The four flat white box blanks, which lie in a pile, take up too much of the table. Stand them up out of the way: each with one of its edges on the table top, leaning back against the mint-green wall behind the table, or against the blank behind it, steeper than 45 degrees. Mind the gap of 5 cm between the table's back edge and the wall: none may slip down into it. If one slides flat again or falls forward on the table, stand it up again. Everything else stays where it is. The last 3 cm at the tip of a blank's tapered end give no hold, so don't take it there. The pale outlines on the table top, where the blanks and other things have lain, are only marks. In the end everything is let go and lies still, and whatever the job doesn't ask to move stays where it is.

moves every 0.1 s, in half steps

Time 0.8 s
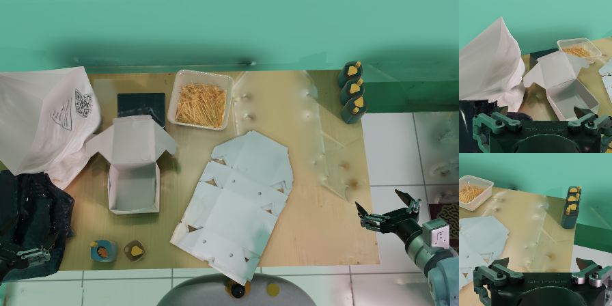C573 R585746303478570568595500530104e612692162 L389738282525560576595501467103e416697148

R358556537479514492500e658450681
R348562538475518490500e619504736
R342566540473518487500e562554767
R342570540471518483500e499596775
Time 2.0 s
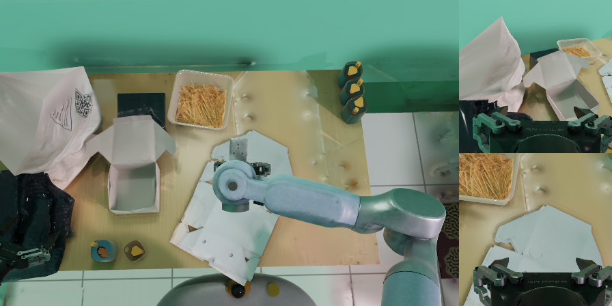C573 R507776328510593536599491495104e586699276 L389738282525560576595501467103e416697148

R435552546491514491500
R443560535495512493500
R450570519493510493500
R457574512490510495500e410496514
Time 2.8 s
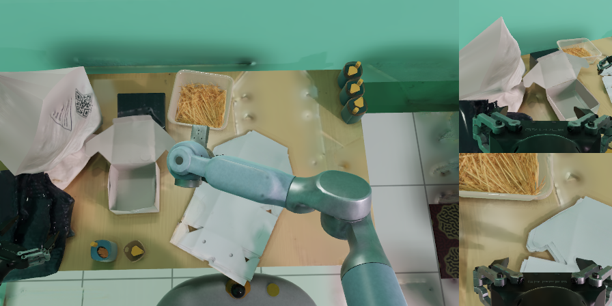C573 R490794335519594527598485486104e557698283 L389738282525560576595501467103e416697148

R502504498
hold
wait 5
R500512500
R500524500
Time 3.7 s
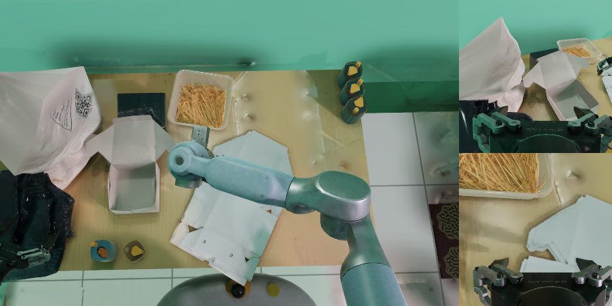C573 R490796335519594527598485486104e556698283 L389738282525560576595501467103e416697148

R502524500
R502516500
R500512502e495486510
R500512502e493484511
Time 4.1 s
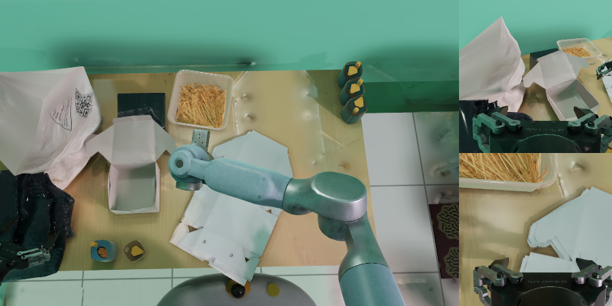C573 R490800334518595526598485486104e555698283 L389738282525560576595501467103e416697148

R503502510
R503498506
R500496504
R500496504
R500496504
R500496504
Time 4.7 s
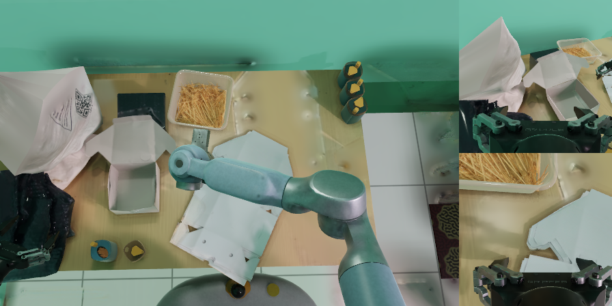C573 R490800335519595527598484486104e555697283 L389738282525560576595501467103e416697148

hold
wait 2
R500504500
R500508500
R500508500
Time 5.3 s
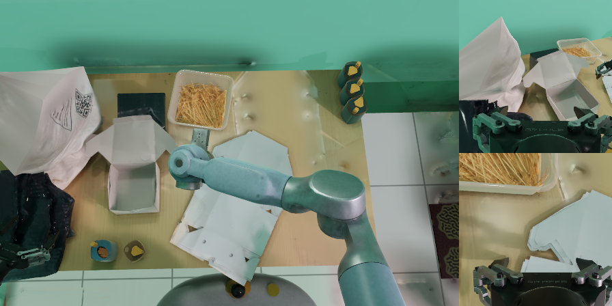C573 R490800335519594527598485486104e554697283 L389738282525560576595501467103e416697148

R502506500
R500504498
R502504498
R502504498
R502504498
R502504498
R502504498
R500504498
R502504498
R502504498
R502504498
R502504496
R502500496
R503498494
R511500487
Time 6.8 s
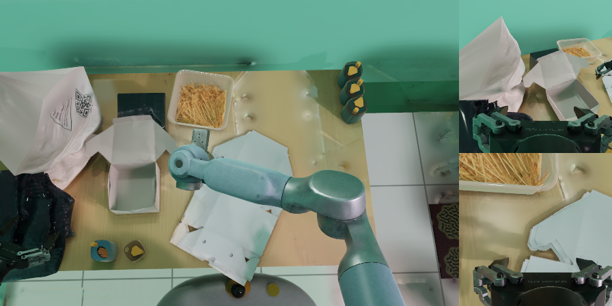C573 R490800335519594527598485486104e555697283 L389738282525560576595501467103e416697148

R518500484
R522498484500502500500e525490508
R526498484500504500500e525488508
R535498493500510498500
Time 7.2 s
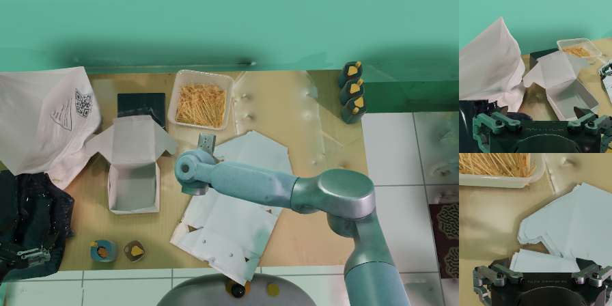C573 R494800332519595527597485483104e559696284 L389738282525560576595501467103e416697148

R540498500500518500500
R542498502498522500500
R540498500498522500500
R540500500500520500500e517488508
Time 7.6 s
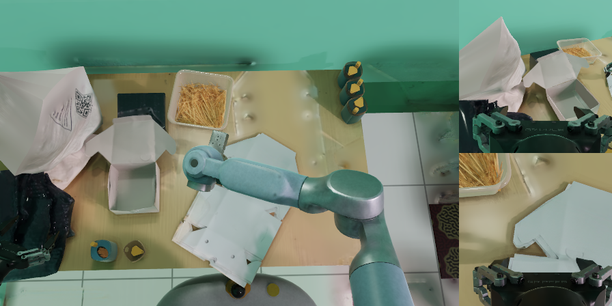C573 R501801331522595523594486469104e563697284 L389738282525560576595501467103e416697148

R542500500500520500500e519484510
R546498504500520498500
R546498502498520498500
R500500500500500500500
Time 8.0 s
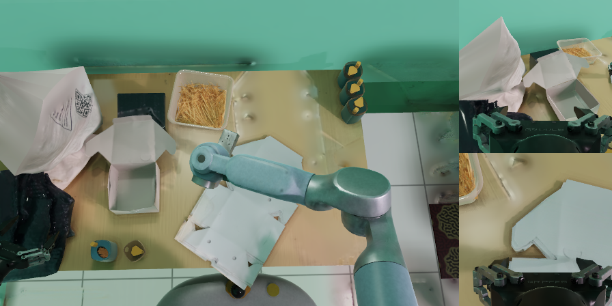C573 R507801331524595520590485460104e566695285 L389738282525560576595501467103e416697148

R500500500500500500500
R493500491
R506500499
R504500498
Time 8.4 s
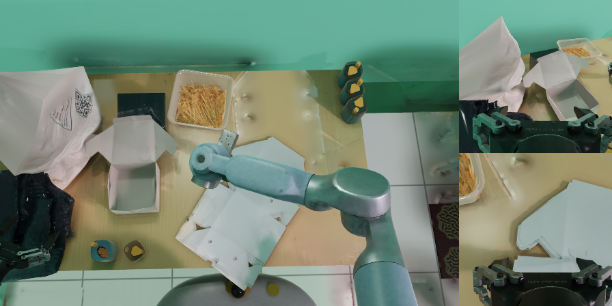C573 R506801331524595520591486460104e566695284 L389738282525560576595501467103e416697148

R504498498
R508496505
R511494509500504498500
R516494522500508498500
R521494534500510498500e491478515
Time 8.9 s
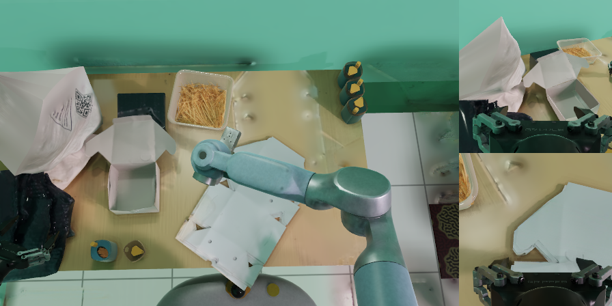C573 R508800332525595519589485458104e566695285 L389738282525560576595501467103e416697148

R523494538502510496500e486474517
R522494540505510494500
R508498523502506498500
R501498512
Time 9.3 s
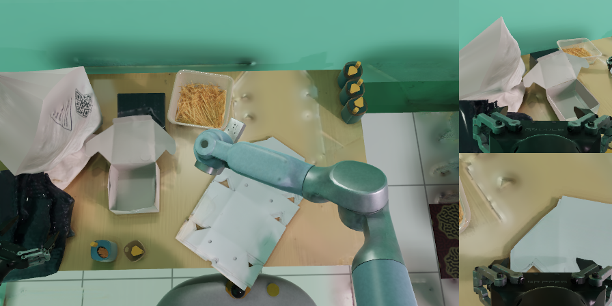C573 R512800338528594518586484452104e564692287 L389738282525560576595501467103e416697148

R500498504
R498498504e497488508
R498498504e497488508
R500496504
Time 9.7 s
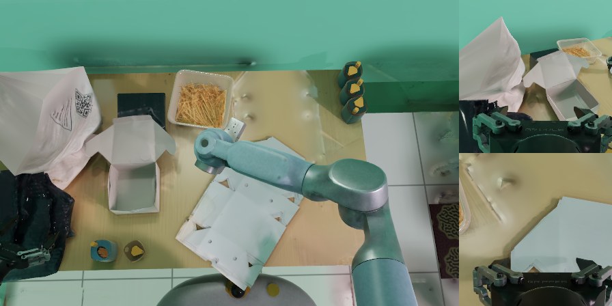C573 R512800338528594518586484452104e563691287 L389738282525560576595501467103e416697148

hold
hold
hold
R508498497500504500500
R519498494500508502500
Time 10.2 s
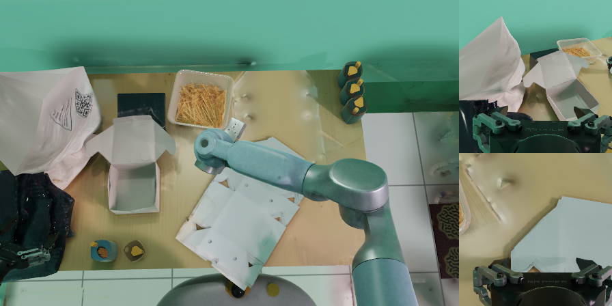C573 R512800338528594518585484450104e564691288 L389738282525560576595501467103e416697148

R531500491500510502500
R535500489498512500500
R534502485498512500500e522488504
R532502485498512500500e524488504
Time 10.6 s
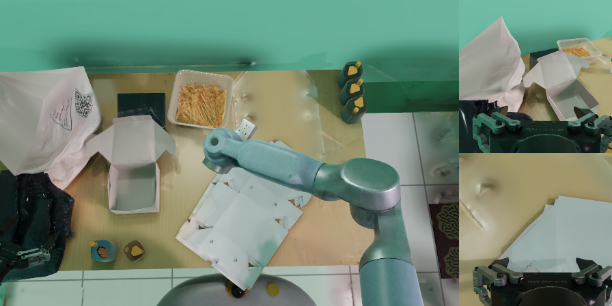C573 R518800336528595515581485443104e569690287 L389738282525560576595501467103e416697148

R537500489500512498500
R537500487500512500500
R534502483498512502500
R532502481498514500500
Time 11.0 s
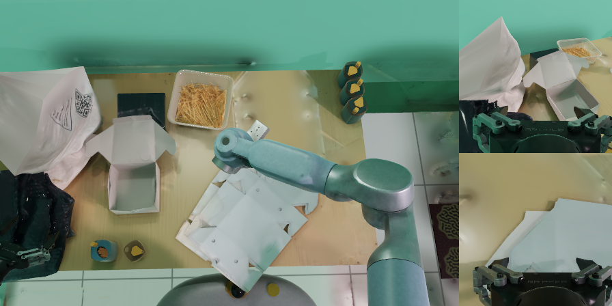C573 R525800334530595513575485436104e575689287 L389738282525560576595501467103e416697148

R530502481498514500500
R530502481498512502500
R532502479498512500500
R532502479498512500500
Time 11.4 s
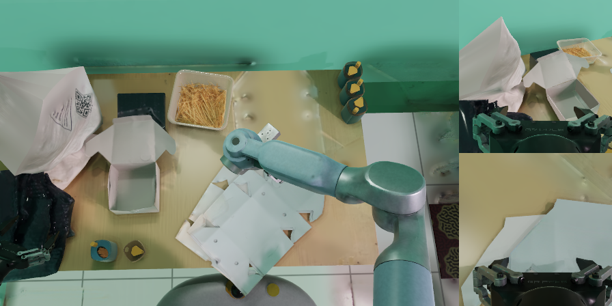C573 R531800331530595510570485430104e579689286 L389738282525560576595501467103e416697148

R528504477498512502500
R530502477498514500500
R528502475498514500500e524494496
R526502476498512502500
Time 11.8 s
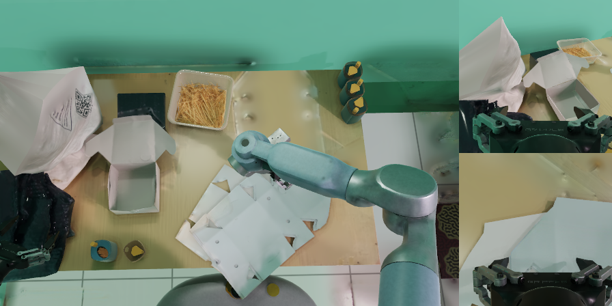C573 R537800327530595506562485423104e585689284 L389738282525560576595501467103e416697148

R532500479498512500500
R532500479498512500500
R526502474498512500500
R527502472500512500500
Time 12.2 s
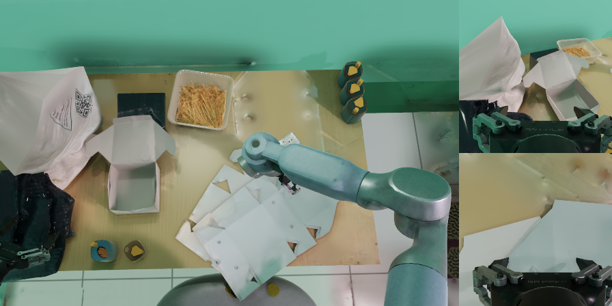C573 R543800323531595503555485418104e590688282 L389738282525560576595501467103e416697148

R521502474498510502500
R518502478498508502500
R509502487
R503502492
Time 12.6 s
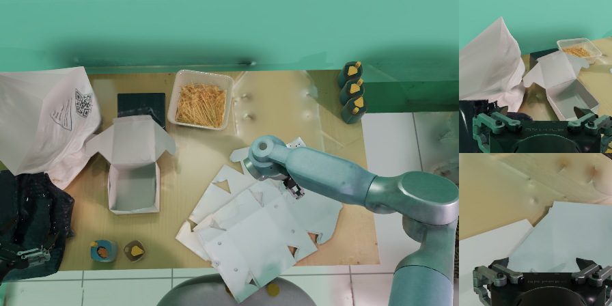C573 R546800320530595501552485416104e594688280 L389738282525560576595501467103e416697148

R501504494
R501504494
R501502494
R500502496
R500502496
R500502496
R500502496
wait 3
R505500488500502500500
R508500479500506500500
R513500473498508500500
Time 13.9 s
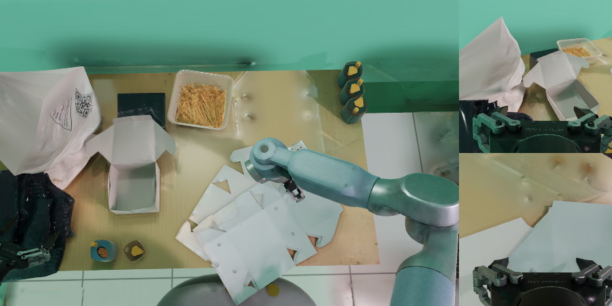C573 R546800318530595501549485414104e596688279 L389738282525560576595501467103e416697148

R517500469498508500500
R523500468498508500500
R523502468498508500500
R523502470500510500500
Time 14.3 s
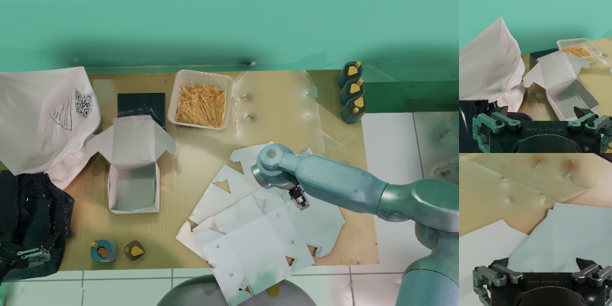C573 R550800313529596498545485412104e600688277 L389738282525560576595501467103e416697148

R523500472500510500500e524510476
R523500472498508500500e524512474
R521500472498508500500
R523500470498508500500
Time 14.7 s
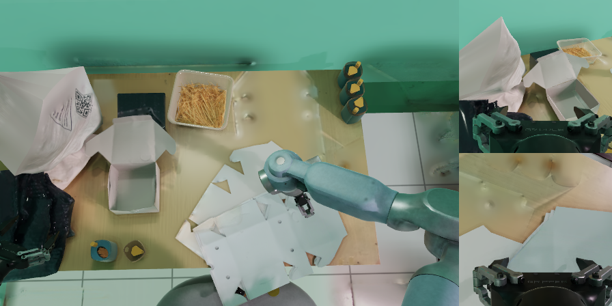C573 R554799307529596496538485409104e605690272 L389738282525560576595501467103e416697148

R523502470500508500500
R521502470500510500500
R519500470498510500500
R519500468498508500500
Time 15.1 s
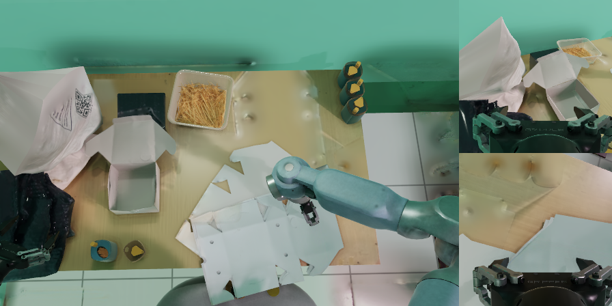C573 R558799301528596494532485406104e610690268 L389738282525560576595501467103e416697148

R519500470500508500500
R517502469500508500500
R515500469500508500500e521510472
R512500475500506502500e517516467
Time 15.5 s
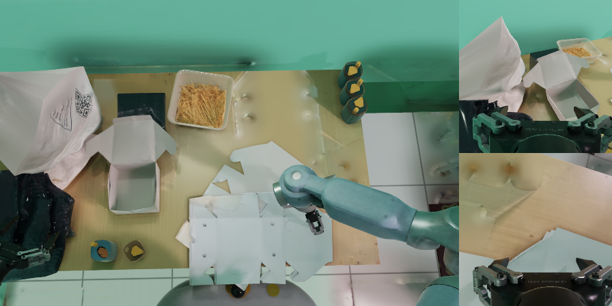C573 R562800295527596492526485405104e614691263 L389738282525560576595501467103e416697148

R508500479498506502500
R505500488
hold
R501498506
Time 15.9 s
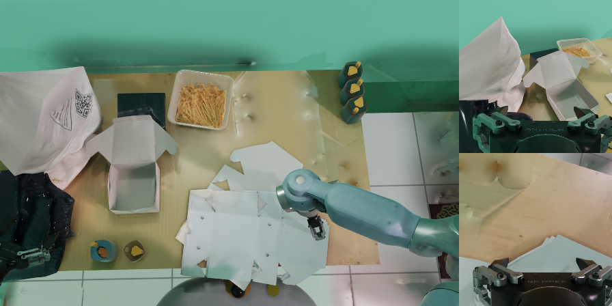C573 R562800291527596490525483405104e615692260 L389738282525560576595501467103e416697148

R501496510
R501496510
R501496510
R501496508
R499498506
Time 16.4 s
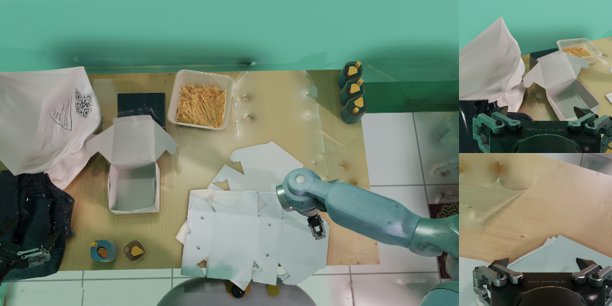C573 R562800292527596491525484404104e615692260 L389738282525560576595501467103e416697148

hold
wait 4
R502482502504500502500
R503464506508498505500
R501454490515492511500
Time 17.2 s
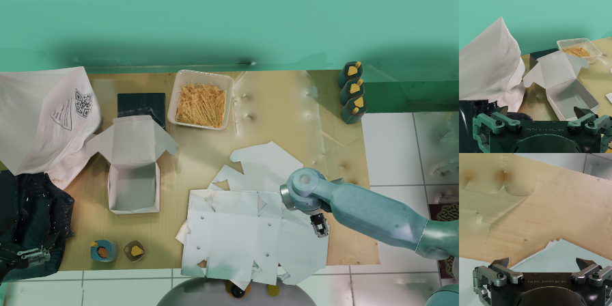C573 R563795294525597496526489404104e619690256 L389738282525560576595501467103e416697148

R500450478522488518500
R496458455532484525488
R493464445539480532488
R491470427539478534483
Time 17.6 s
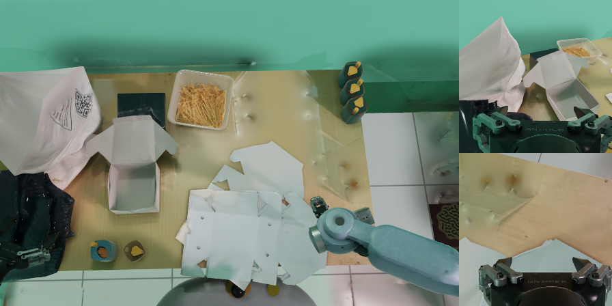C573 R564787289505597525536521409093e635679236 L389738282525560576595501467103e416697148

R493470427539478532489e565408365
R493476421537478532486e546400392
R497480421537480532490
R498488415537480530486
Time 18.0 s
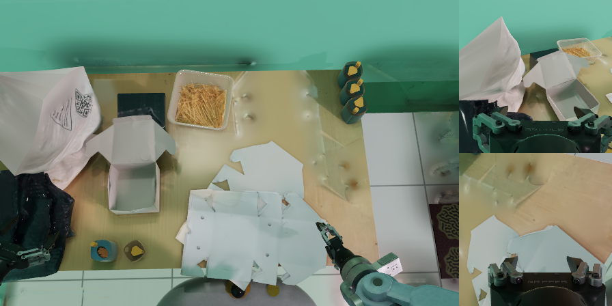C573 R562780280480584550540554426078e644662217 L389738282525560576595501467103e416697148

R498496409539480530490
R501510398537480530487
R502520392538480528491
R496532389538480528488
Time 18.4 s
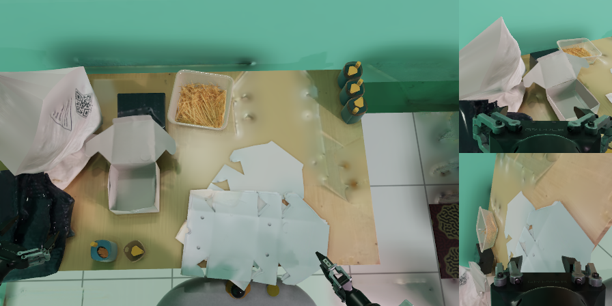C573 R558778261451551570531586459062e644663211 L389738282525560576595501467103e416697148

R492536393538480528492
R498544411534482523490
R500550432530484519493e457600442
R500566460525488514500e447600445
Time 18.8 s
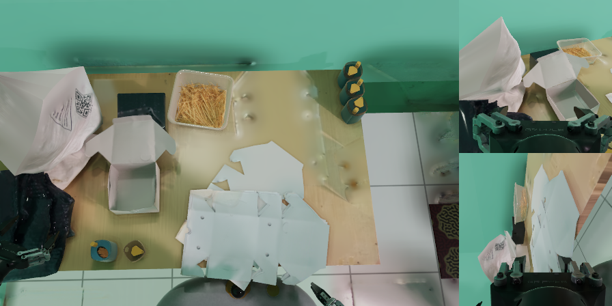C573 R554784246434521572516598486051e636684203 L389738282525560576595501467103e416697148

R502584478517494510500
R503572494514494505500
R504554502510496503500
R508528505
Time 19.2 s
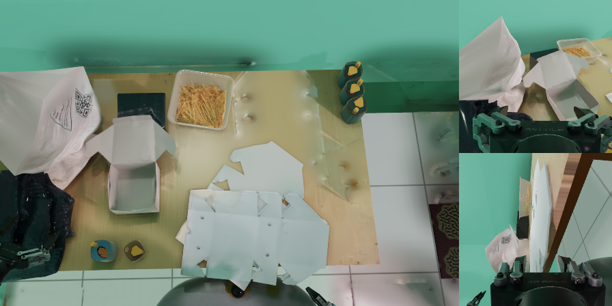C573 R553796245431511571511599495051e627699198 L389738282525560576595501467103e416697148

R504510498e493506487
Re499498488
R502504496
R498502496
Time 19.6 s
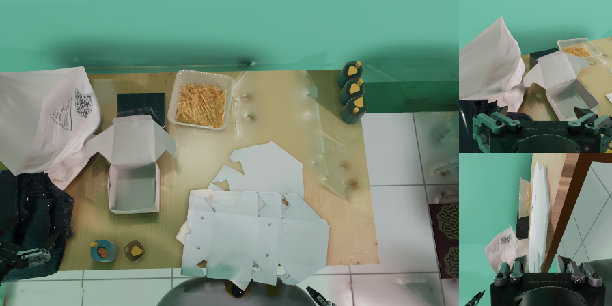C573 R554796245431511571511599496051e626700197 L389738282525560576595501467103e416697148

R498502496
hold
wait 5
R489502511
R478504522
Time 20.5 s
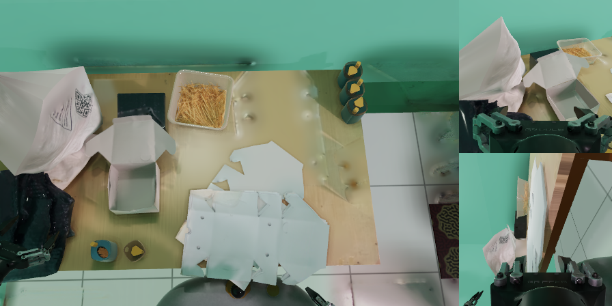C573 R554797244431512571512599494051e625700197 L389738282525560576595501467103e416697148

R462500539
R456500546
R456498544
R460500540e488512497
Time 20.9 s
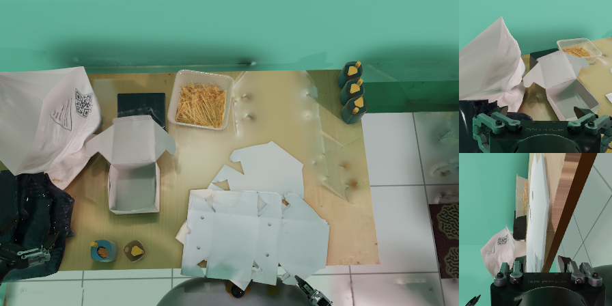C573 R545799253430512571512599495051e624703199 L389738282525560576595501467103e416697148

R476486526502500500478e501498490
R493472511502500500478
R496464502500498500464
R493462509500500500475
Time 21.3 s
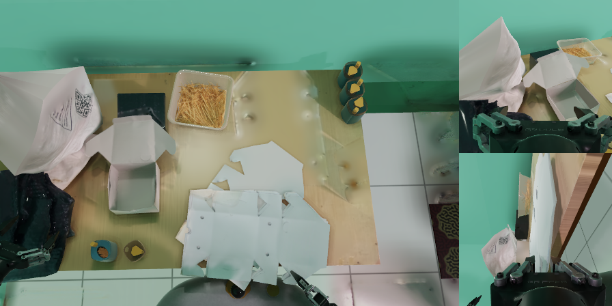C573 R543795255430512571512599495023e625701198 L389738282525560576595501467103e416697148

R489454509502500502478
R491448507502500502490
R497452506498500496493
R497452506497500492494
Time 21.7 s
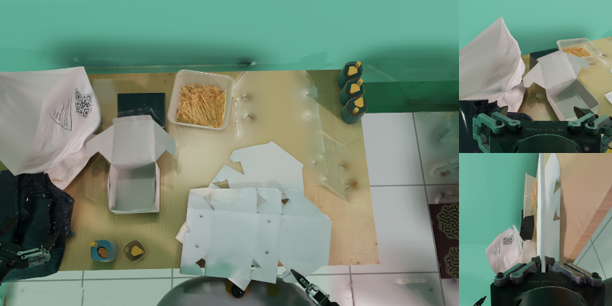C573 R541786256430513571513599495007e630694199 L389738282525560576595501467103e416697148

R503440514495498487494e542430506
R506430521493498485494e547412512
R511420529494496483494
R511416535494494483494
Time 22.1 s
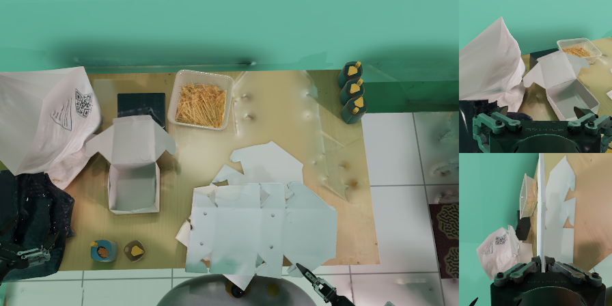C573 R544773261432527568527596489007e640676203 L389738282525560576595501467103e416697148

R506446525499496492494
R495474512
R494492501
R496492502
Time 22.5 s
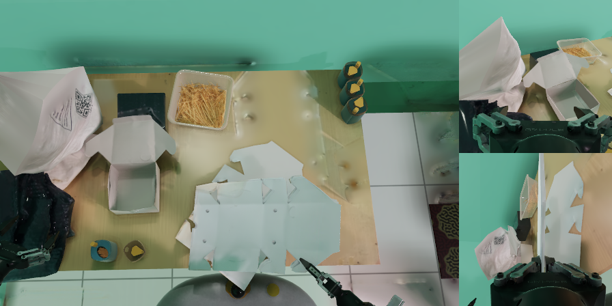C573 R545769263432529567530595489007e642669206 L389738282525560576595501467103e416697148

R496494502
R496494502
R498494502
R498496502
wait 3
R503486506498500496494
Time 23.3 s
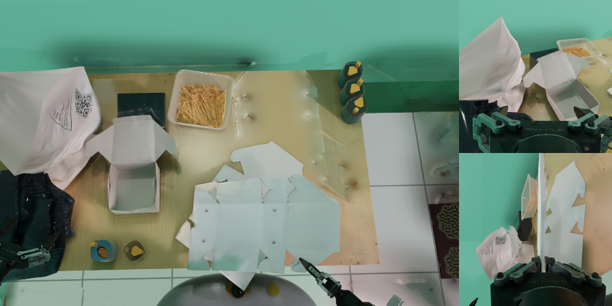C573 R545768263432529567530595489007e643668207 L389738282525560576595501467103e416697148

R507474515497498494494
R521452536497494488494
R533438557498492482494
R549432581500490480494
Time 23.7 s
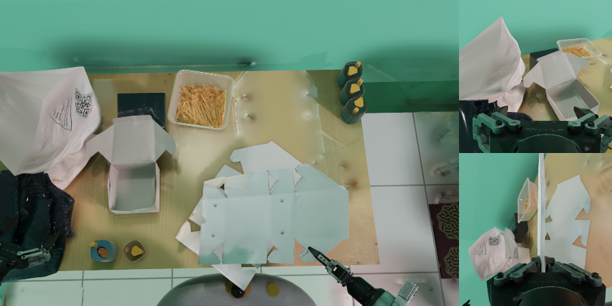C573 R551759271432538563540591488007e645652213 L389738282525560576595501467103e416697148

R558436590500488482494
R569444601502486482494
R571448605503484484494
R574452609504484482494
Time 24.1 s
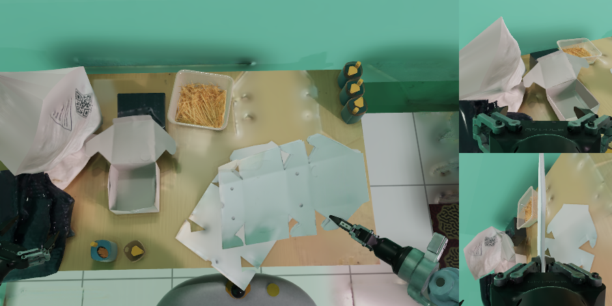C573 R563748290430546555551586493007e645634217 L389738282525560576595501467103e416697148

R576456613504484480494
R567452619506482478494
R561450622506480478494e502512500
R548442629506478478494e508554497
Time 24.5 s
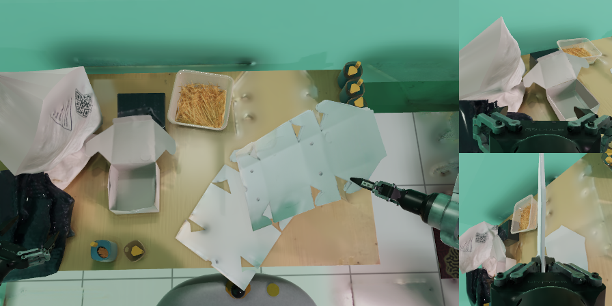C573 R574739312429555544563578503007e645634217 L389738282525560576595501467103e416697148

R536442628506476476494
R524436629514478477494
R516448592515492489494
R508476545501492492494e499498536
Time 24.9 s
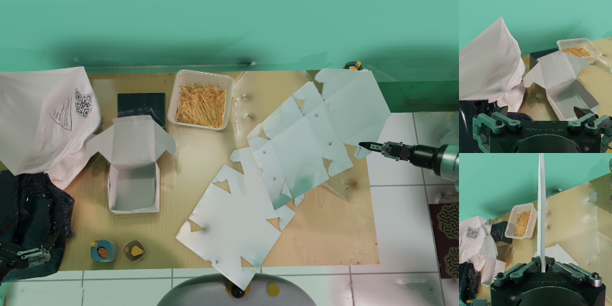C573 R577731329431561539570570515007e646651217 L389738282525560576595501467103e416697148

R506466567507486489494e493458578
R511472555497484488494e485414599
R507446595502470476494e461364657
R512422634508458461494e431326703
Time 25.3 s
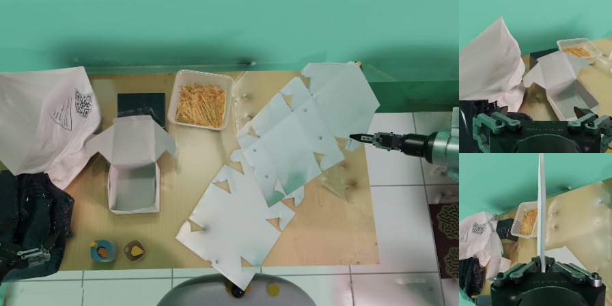C573 R569730335426560532567571521007e643647230 L389738282525560576595501467103e416697148

R523398665517448445494e401302726
R545374691526442432494e373286727
R556360694537440427494e355294696
R542362677542446434494e356334645
